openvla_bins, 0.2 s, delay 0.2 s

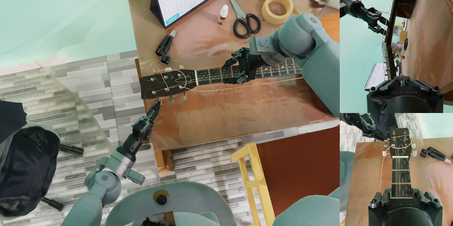R 165 -113 1183, -50 23 84, -11 -97 20, 45. L -34 -25 1222, 53 -82 22, 14 35 93, 8. Camera 1245, 0 -20 -98

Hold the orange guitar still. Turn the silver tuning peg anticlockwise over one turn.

128 128 128 128 128 128 90 128 128 128 83 197 108 0
